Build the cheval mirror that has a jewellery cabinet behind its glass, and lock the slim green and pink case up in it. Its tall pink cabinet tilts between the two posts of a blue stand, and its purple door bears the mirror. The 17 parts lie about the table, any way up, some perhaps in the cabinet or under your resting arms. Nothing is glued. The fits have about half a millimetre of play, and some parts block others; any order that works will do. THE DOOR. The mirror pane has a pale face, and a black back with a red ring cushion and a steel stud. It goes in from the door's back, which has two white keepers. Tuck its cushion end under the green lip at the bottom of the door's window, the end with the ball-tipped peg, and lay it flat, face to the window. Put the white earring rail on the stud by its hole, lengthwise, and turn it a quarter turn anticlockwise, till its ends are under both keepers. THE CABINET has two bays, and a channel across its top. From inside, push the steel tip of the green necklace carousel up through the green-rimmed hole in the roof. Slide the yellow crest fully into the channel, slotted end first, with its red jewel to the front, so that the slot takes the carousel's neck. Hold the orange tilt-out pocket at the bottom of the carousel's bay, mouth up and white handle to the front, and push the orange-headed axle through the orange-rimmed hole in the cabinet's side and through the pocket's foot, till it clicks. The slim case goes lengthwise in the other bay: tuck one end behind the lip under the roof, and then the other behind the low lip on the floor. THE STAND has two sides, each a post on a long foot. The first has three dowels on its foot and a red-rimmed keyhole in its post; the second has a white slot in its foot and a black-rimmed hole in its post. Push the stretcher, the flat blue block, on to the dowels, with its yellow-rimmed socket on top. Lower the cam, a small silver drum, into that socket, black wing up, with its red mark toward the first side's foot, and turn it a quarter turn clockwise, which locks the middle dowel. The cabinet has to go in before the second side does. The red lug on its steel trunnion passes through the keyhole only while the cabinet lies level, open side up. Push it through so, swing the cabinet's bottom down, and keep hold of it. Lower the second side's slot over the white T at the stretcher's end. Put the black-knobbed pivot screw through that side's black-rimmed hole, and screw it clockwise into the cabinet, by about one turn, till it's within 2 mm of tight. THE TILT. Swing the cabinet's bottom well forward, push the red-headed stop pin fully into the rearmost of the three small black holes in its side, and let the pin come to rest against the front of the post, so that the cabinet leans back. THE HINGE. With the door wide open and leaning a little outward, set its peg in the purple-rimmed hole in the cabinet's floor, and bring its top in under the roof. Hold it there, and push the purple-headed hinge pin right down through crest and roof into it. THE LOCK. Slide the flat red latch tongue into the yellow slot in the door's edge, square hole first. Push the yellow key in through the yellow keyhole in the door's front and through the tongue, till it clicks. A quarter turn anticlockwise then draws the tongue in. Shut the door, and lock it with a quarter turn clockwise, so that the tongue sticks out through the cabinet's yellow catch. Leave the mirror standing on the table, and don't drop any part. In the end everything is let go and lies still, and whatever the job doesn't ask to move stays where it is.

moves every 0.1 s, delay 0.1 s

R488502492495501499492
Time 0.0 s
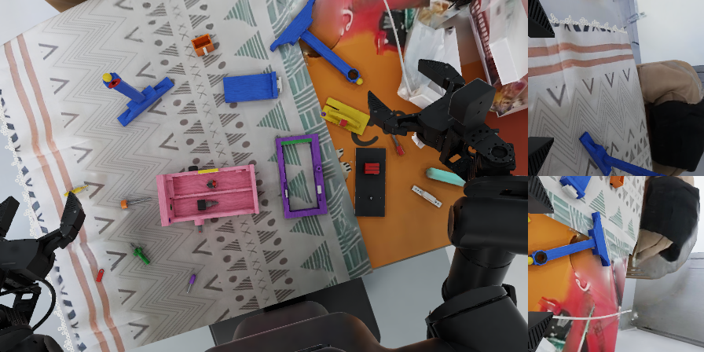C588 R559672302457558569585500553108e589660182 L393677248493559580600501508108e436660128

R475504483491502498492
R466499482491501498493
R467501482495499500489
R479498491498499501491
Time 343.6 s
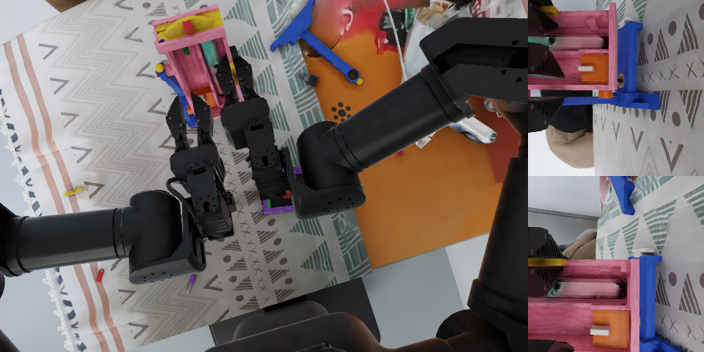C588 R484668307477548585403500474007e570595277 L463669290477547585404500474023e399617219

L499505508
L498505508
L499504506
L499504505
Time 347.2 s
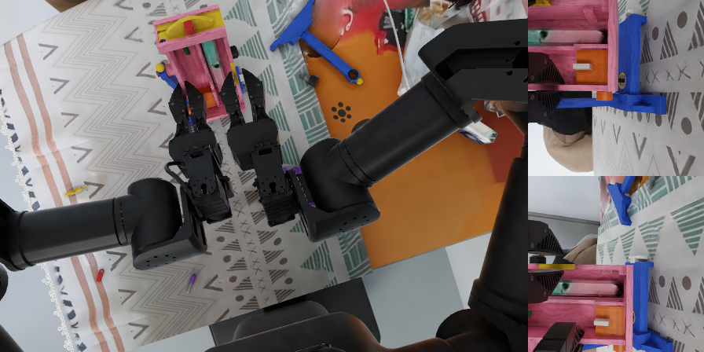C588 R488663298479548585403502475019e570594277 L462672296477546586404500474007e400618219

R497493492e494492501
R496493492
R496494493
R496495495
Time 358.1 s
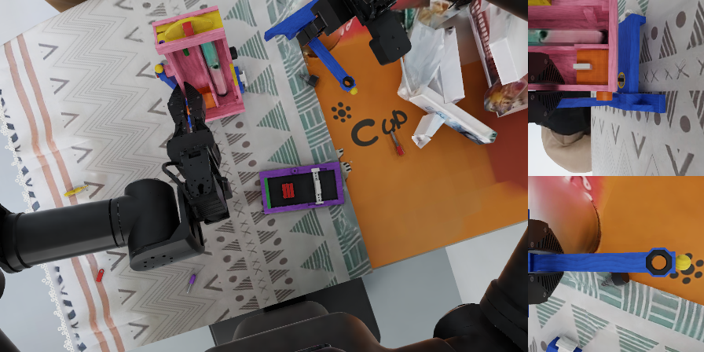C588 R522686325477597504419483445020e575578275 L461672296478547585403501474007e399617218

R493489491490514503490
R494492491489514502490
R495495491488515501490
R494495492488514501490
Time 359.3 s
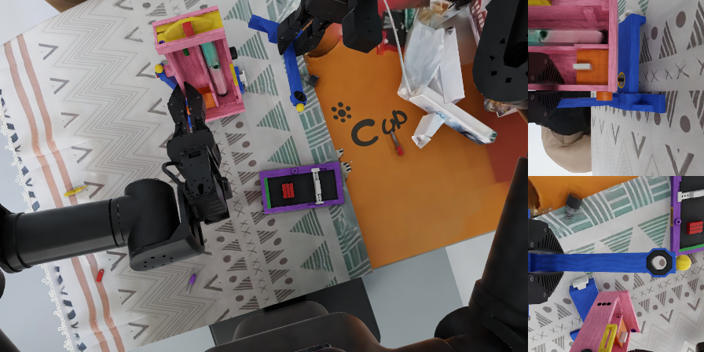C588 R510675314458587473409461517020e569588277 L461672296478547585403501474007e399617218

R496501492486512501490
R495501491486512502490e515512499
R494500492486512503490e516511498
R490496493485513505490
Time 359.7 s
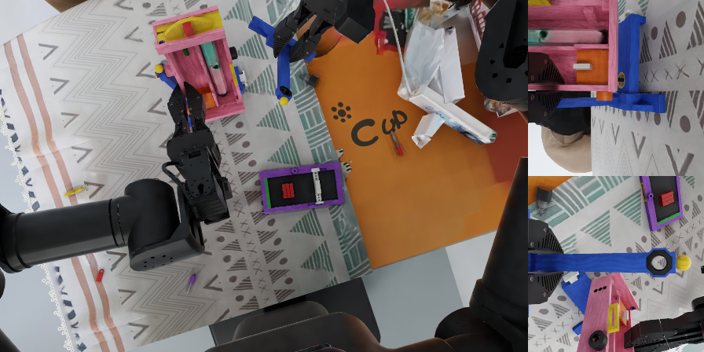C588 R508674311450579464416465540020e573591277 L461672296478547585403501474007e399617218

R490498494486512504490
R492500494486512504490
R492500495486512504490
R492501495485512504490
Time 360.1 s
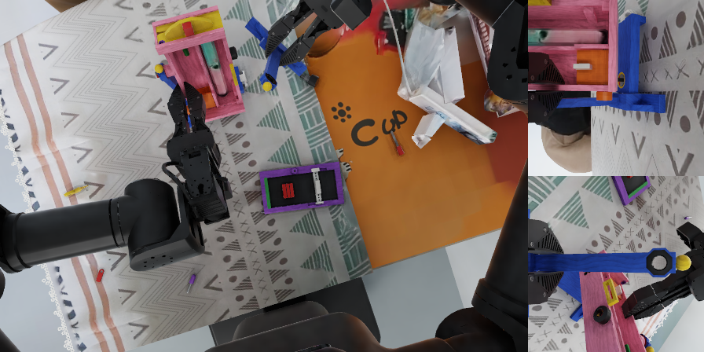C588 R504673310439568460427470561020e577594276 L461672296478547585403501474007e399617218

R492501496486512505490
R493502496486512506490
R493503498486512506490
R494504498486511506490
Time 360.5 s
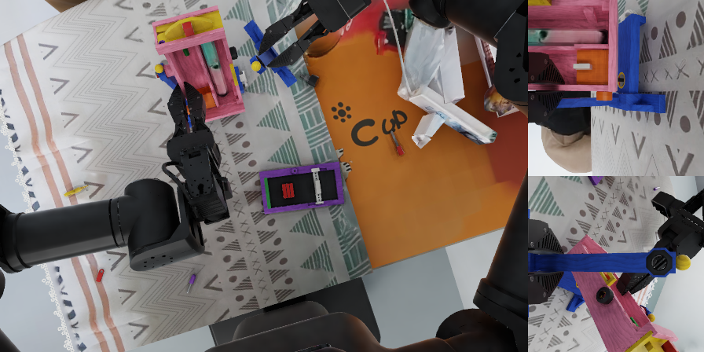C588 R500673309426554459442479578020e581598275 L461672296478547585403501474007e399617218

R494505498487511506490
R495507499487512507490
R495511500487513507490e512523493
R496515500487513507490e510526492
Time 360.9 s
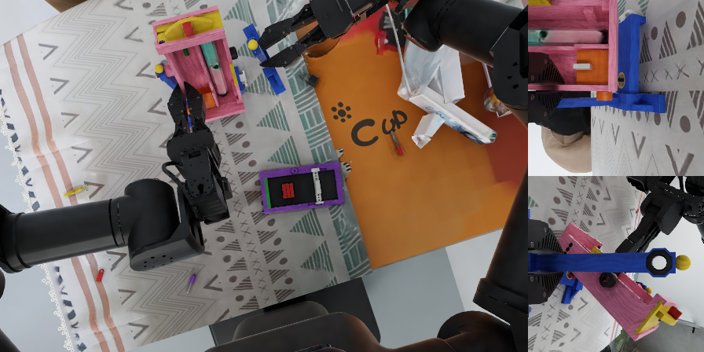C588 R497675310415539465458490590020e584605273 L461672296478547585403501474007e399617218

R493516500488512508490
R492518500490510507490
R494515498493507505490
R492509497497504503490
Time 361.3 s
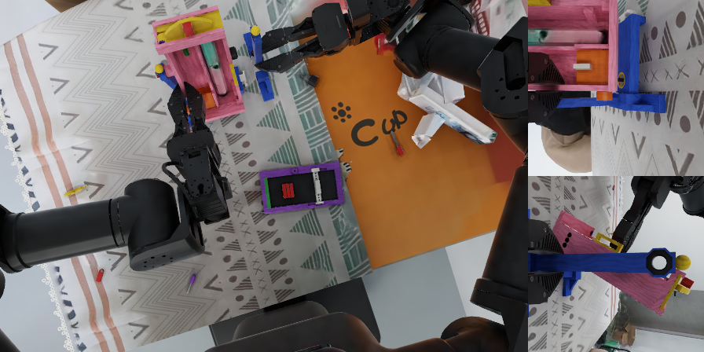C588 R495680310407526473472500596020e585613271 L461672296478547585403501474007e399617218

R490504497
R489502496
R491502496
R492503496499500500490
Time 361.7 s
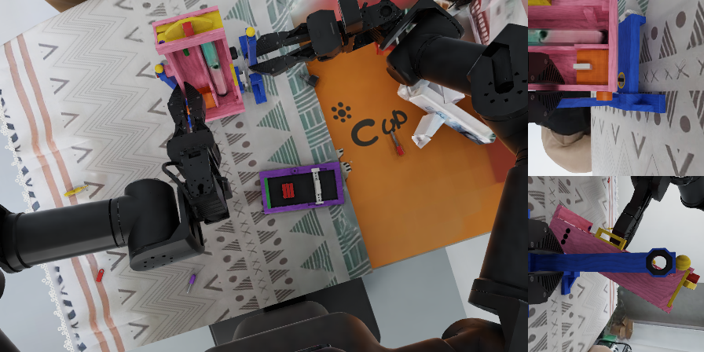C588 R492681310407525475474500597020e584615271 L461672296478547585403501474007e399617218

R492503496
R492503496
R494503497
R497503497
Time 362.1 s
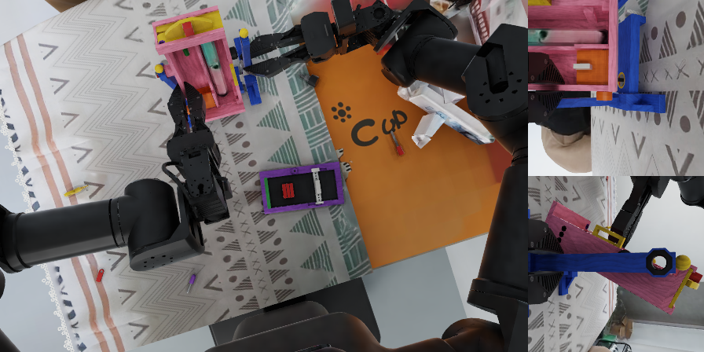C588 R489682309406525475474501597020e583615271 L461672296478547585403501474007e399617218

R499502498
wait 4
R499503498
R499505497
R499506497
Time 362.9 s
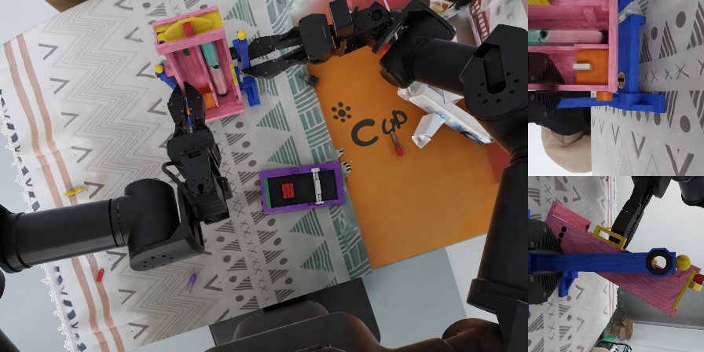C588 R489683308407525475474501597020e582616271 L461672296478547585403501474007e399617218

R499506498500501500490
R499503499
R500501498
hold
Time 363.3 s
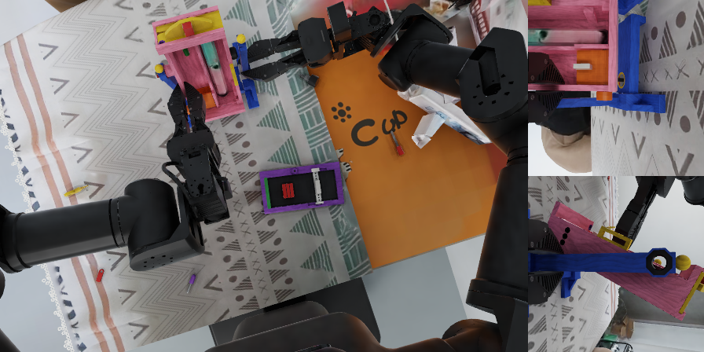C588 R489684308406525475475501597020e582616271 L461672296478547585403501474007e399617218

hold
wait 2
R500502501
R500505501
R500506500
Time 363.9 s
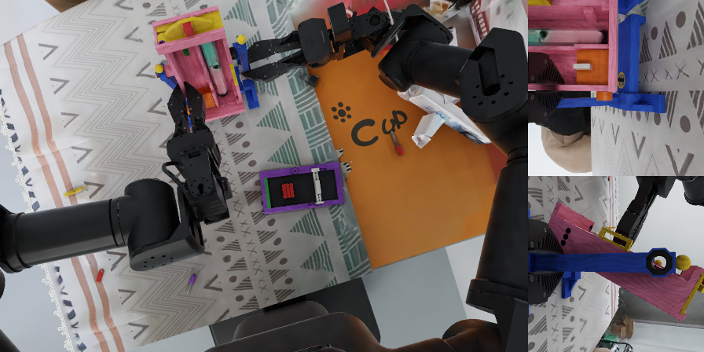C588 R489685308406525475475501597020e582617271 L461672296478547585403501474007e399617218

R499505499
R499503500
R499502500
hold
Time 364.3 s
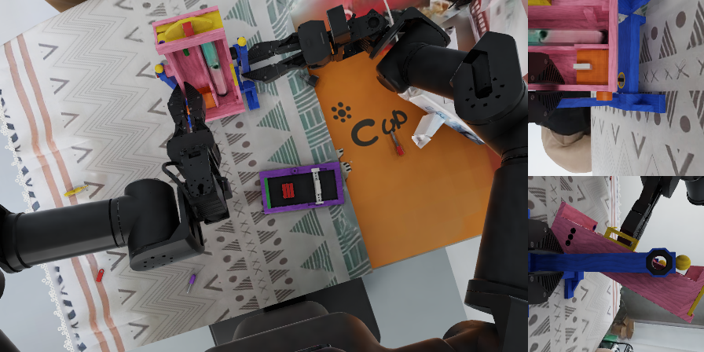C588 R489686308406525475475501597020e581619270 L461672296478547585403501474007e399617218

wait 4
R500504500
R500507500
R500506500
R500505500
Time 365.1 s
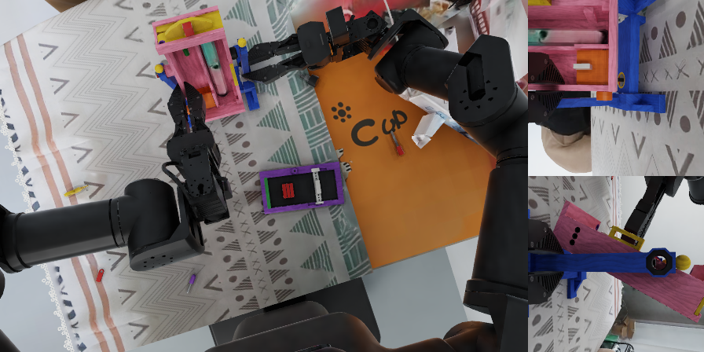C588 R489689308406525475475501597020e580621270 L461672296478547585403501474007e399617218

R500506500
R500507500
R500507500
R500506500
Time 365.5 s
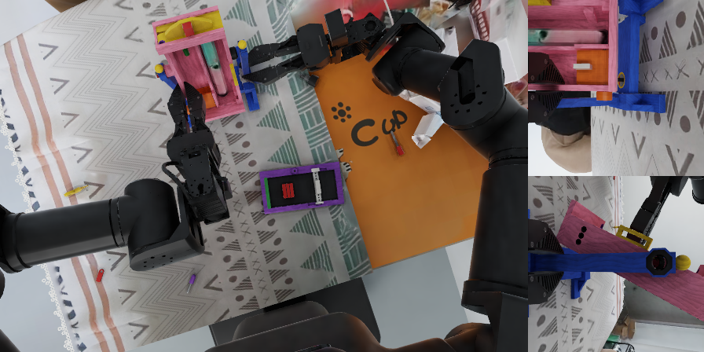C588 R489691308406525475475501597020e579623269 L461672296478547585403501474007e399617218

R500504500
hold
hold
hold
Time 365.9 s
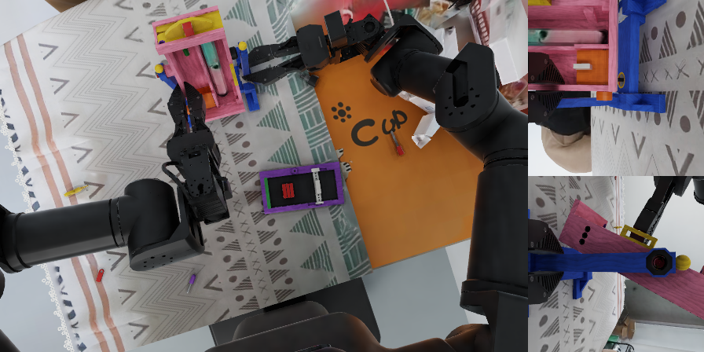C588 R489692308406525475475501597020e578624269 L461672296478547585403501474007e399617218

R500500500
R500499500
R501499500500500500514
R501499500500500500509
R501500500500500500507
hold
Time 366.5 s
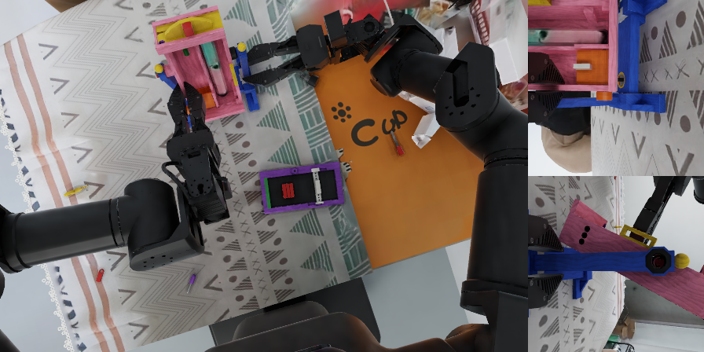C588 R489692308406525475475501597028e578624269 L461672296478547585403501474007e399617218

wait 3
R509497502
R517495505
R514496505
R511496504
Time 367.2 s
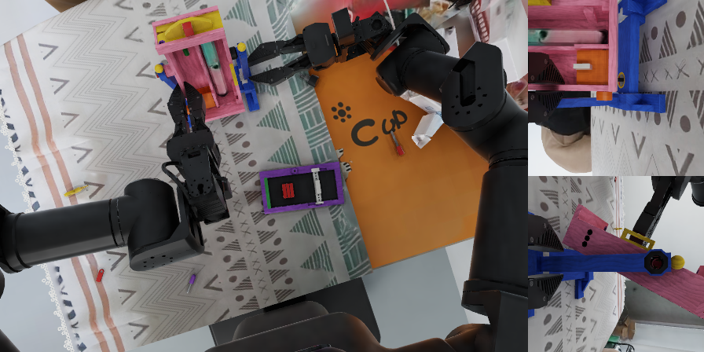C588 R493691309406525475475501597028e580623268 L461672296478547585403501474007e399617218

R511496504
R511496505
R509497504
R508498503
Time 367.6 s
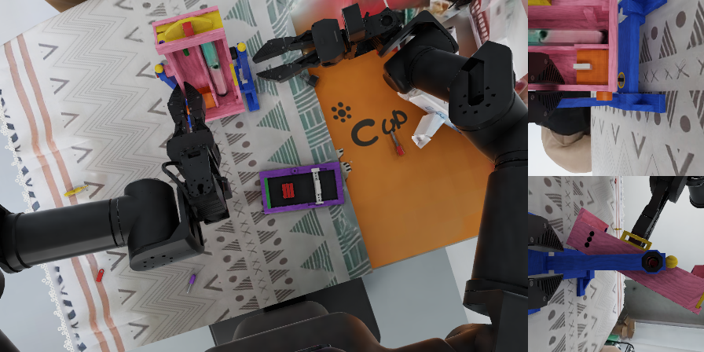C588 R497689310406525475474501597028e582623268 L461672296478547585403501474007e399617218

R508498503
R507498502
R507498502
R506498502
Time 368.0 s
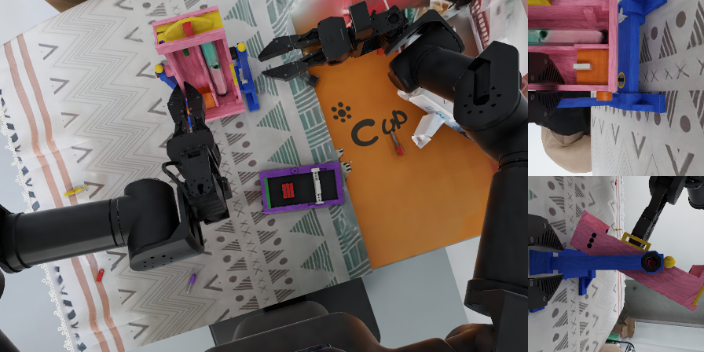C588 R500689311406525475475501597028e583623268 L461672296478547585403501474007e399617218

R503498502
R502499502
hold
hold
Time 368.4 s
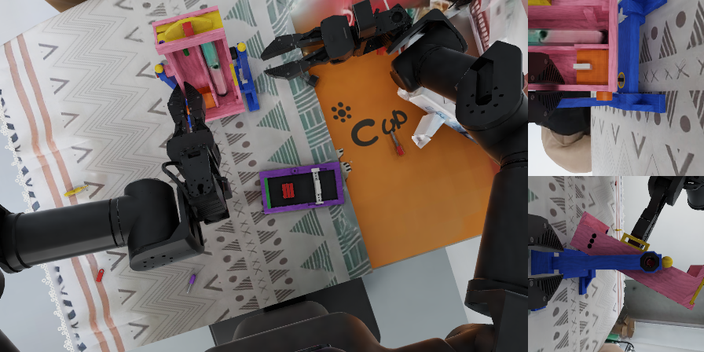C588 R500688311406525475475501597028e586620268 L461672296478547585403501474007e399617218

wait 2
R512492497500507498500
R524485494499514495500
R533484492499516495509
R530488491499516495509
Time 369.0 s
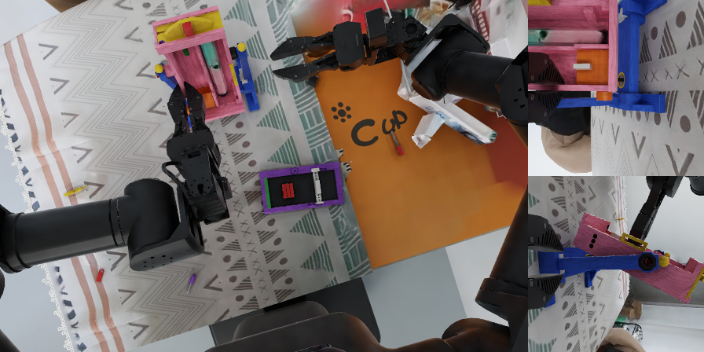C588 R508685310405530491491502600030e597610265 L461672296478547585403501474007e399617218

R530495490498516495509
R529497491499516495505
R529501491499516495500e541487465
R529503491499516495500e540493460
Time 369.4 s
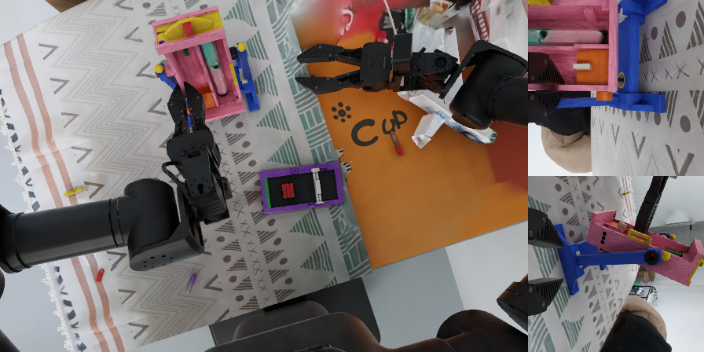C588 R521686306409538513515503599038e614601256 L461672296478547585403501474007e399617218

R527505494499517495500
R522506494499514496500
R516505494499510498500
R512507495500507498500
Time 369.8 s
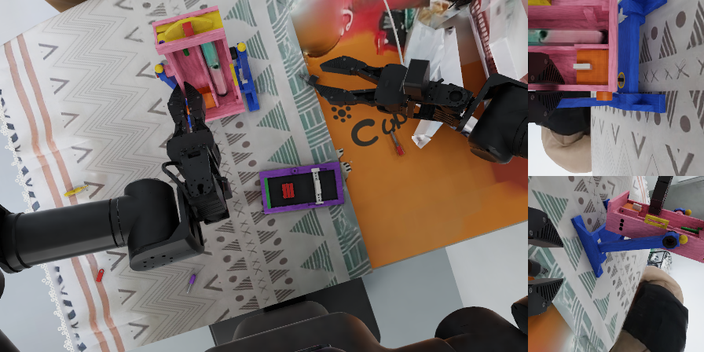C588 R531689304416544531535503593039e624600243 L461672296478547585403501474007e399617218

R510509496500506498500
R508509496499505498500
R507508495499504499500
R505506496500503499500
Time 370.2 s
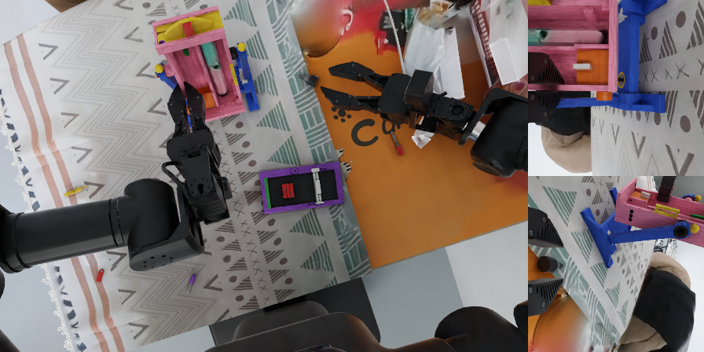C588 R534692304419546537543502590039e627600239 L461672296478547585403501474007e399617218

R504506496500502499500
R504506496499502499500
R504505497499503499500
R504505497
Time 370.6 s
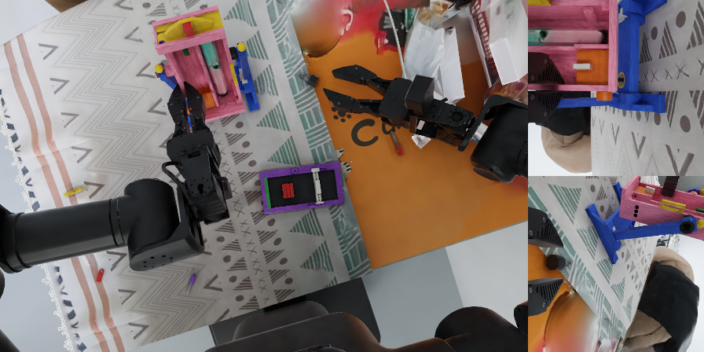C588 R537694303422548540546502589039e627601238 L461672296478547585403501474007e399617218

R502503497
R502503498
R500502499
R499501498
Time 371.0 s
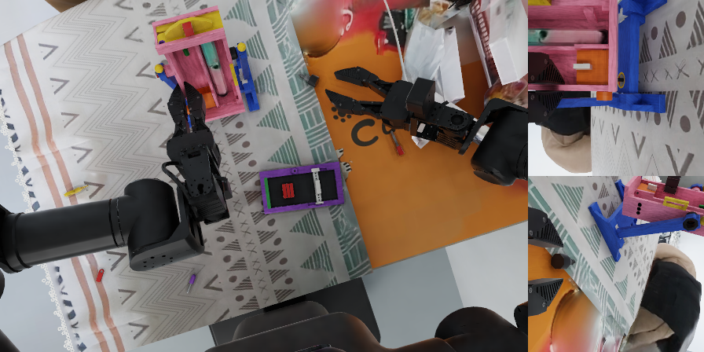C588 R537695303422548540547502588039e628601238 L461672296478547585403501474007e399617218

Re501501497
hold
hold
hold
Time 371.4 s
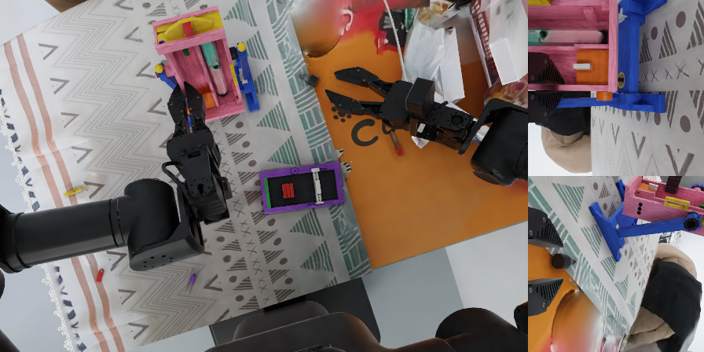C588 R537695303422548540547502588039e628601237 L461672296478547585403501474007e399617218

hold
hold
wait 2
R491508505501501499500
R481516509502502499500
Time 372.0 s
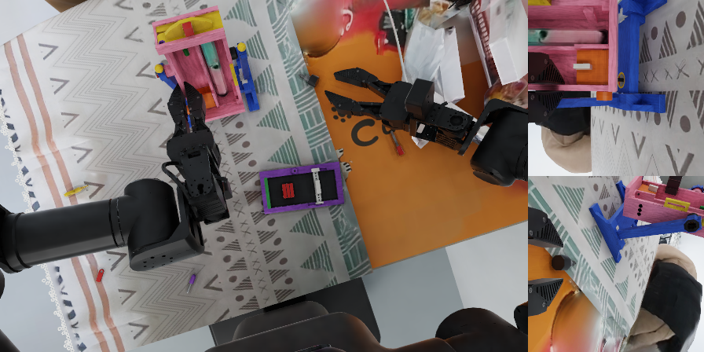C588 R536695304423547542548501588039e626602240 L461672296478547585403501474007e399617218

R478518506
R483516504
R487511506
R488508506
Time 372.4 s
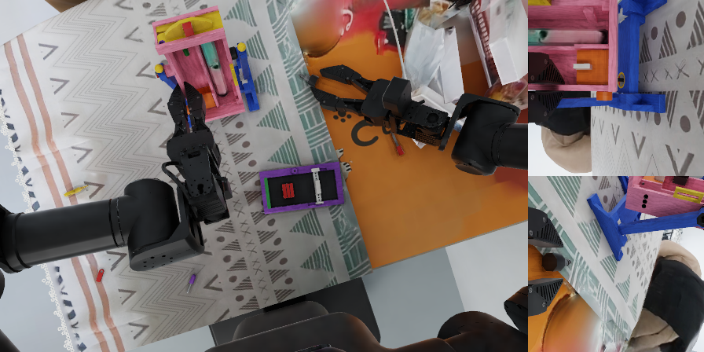C588 R529701306423548542548500588039e618603251 L461672296478547585403501474007e399617218

R493504503
R498501502
R500500502500501500461
R500500501500501500461
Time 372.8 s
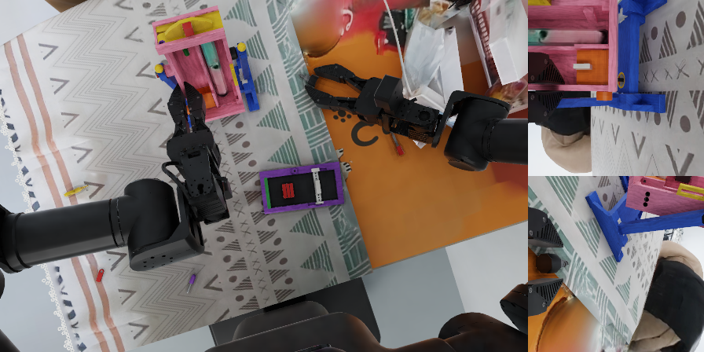C588 R527702307423548542548500588029e616604253 L461672296478547585403501474007e399617218

R499500501500500500471
R499500501500500500476
R500500501500500500476
R500500501501500500476
R500491501
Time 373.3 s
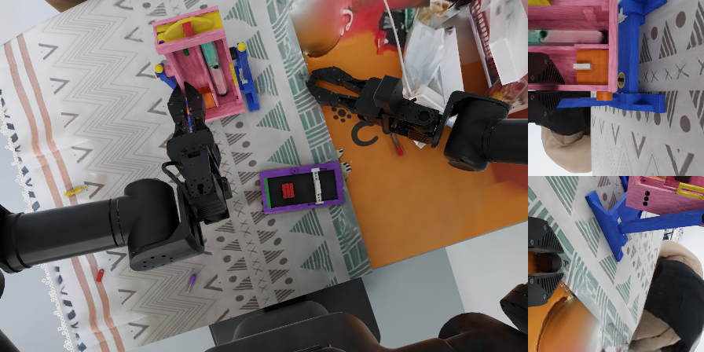C588 R527702307423548543548500588024e617603252 L461672296478547585403501474007e399617218

R499482501
R499476502
R500476503
R500485503e512497485
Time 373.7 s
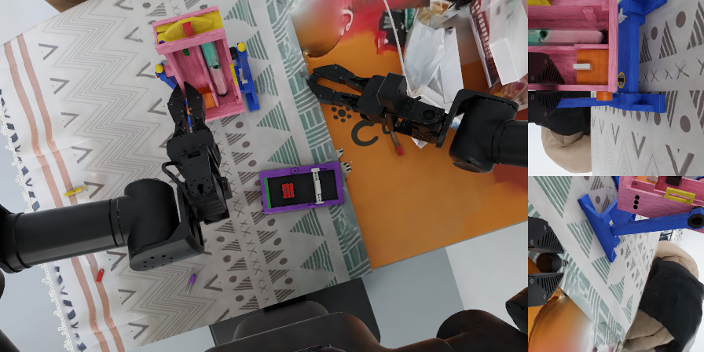C588 R527695307423548542548500588024e620601249 L461672296478547585403501474007e399617218

R500493503e506501492
hold
hold
hold
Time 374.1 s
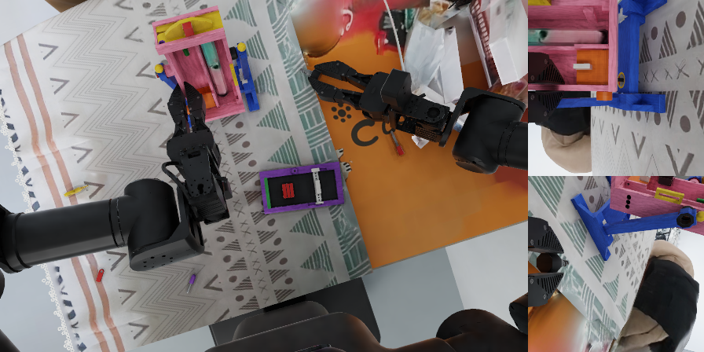C588 R527693307423548543548499588024e622601246 L461672296478547585403501474007e399617218

R494492501505495501490
R488484501510490502490
R486482504512488502490
R486482504512488502490
R487482504513488502490
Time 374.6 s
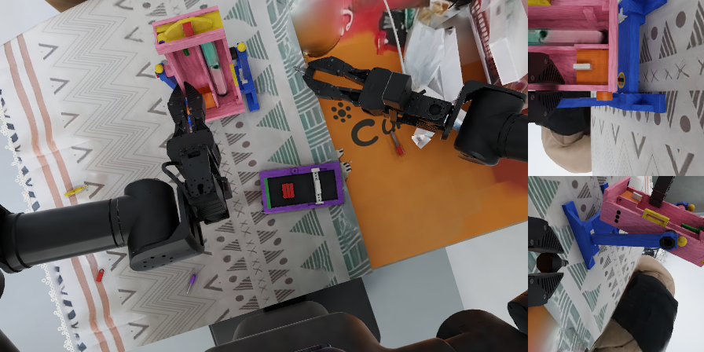C588 R522686308415539536534486593024e620601249 L461672296478547585403501474007e399617218

R487483504513488502490
R487483504512488501490
R486483504513487501490
R485481504513487502490
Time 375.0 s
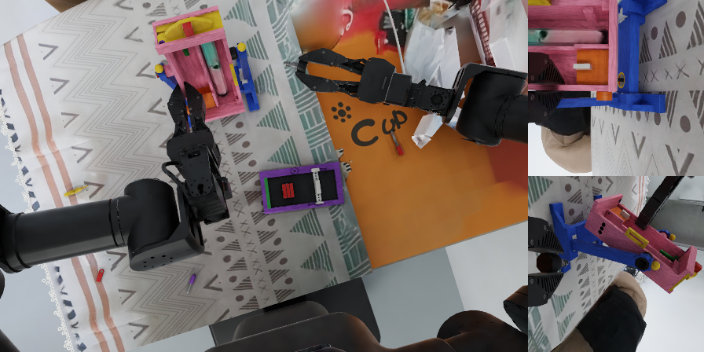C588 R517679309409530527517469594024e616602253 L461672296478547585403501474007e399617218

R486483504512488502490e488507510
R486482504513488502490e488508510
R486482504513488502490
R485482504512488502490
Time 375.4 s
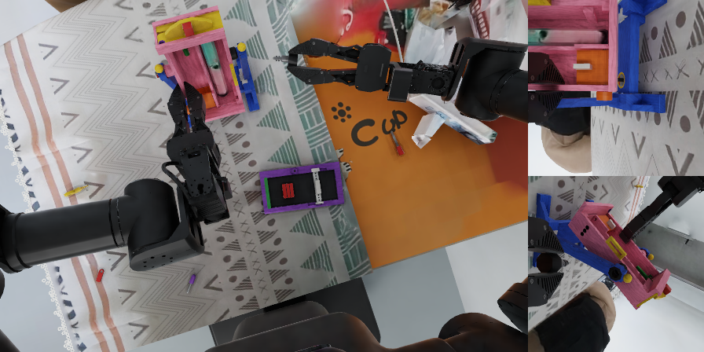C588 R511671309404524515502453588024e611604258 L461672296478547585403501474007e399617218

R486482504512488502490
R486482504513487502490
R485482504513487502490
R485482504513488502490
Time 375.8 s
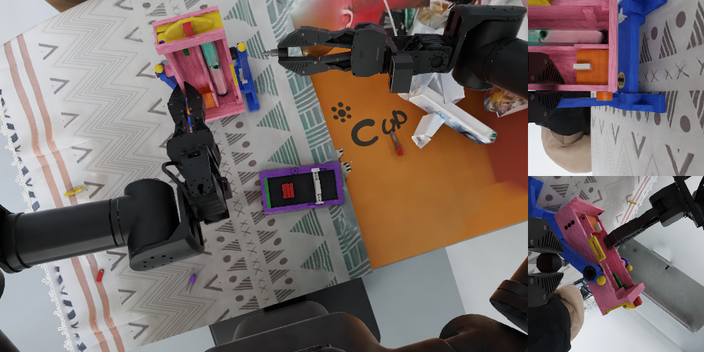C588 R506664310402520500488438577024e603606264 L461672296478547585403501474007e399617218

R485482503513488503490
R491489503508493502490
R496498502e497505500
Re503503498
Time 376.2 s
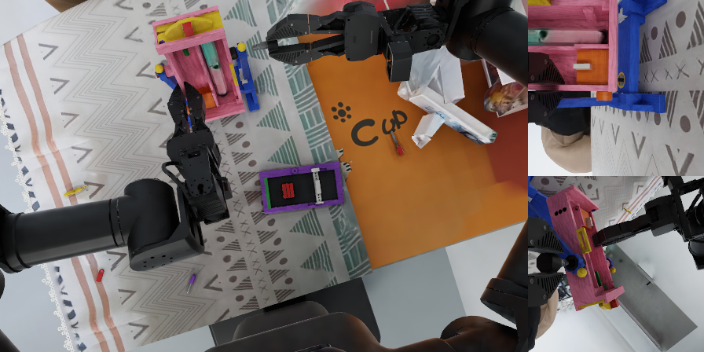C588 R502659311402518492481429568024e596609267 L461672296478547585403501474007e399617218

hold
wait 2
L501500500
L502500500498500500493
hold
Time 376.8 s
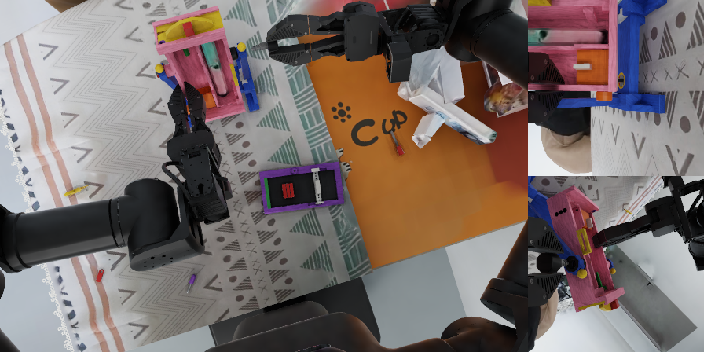C588 R502659311402518492482429568024e596609267 L462672296478548585403500475007e399617219

hold
hold
hold
R497500500
R495500499500501499490
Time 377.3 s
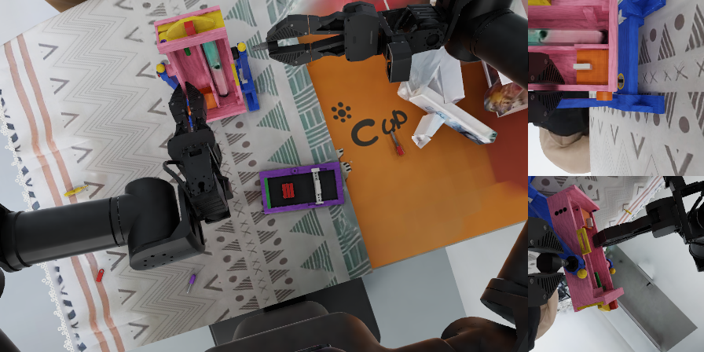C588 R502659311402518492482429568024e596609267 L462672296478549584403500475007e399617219

R494499498
R495496499500501500490
R497499500
hold
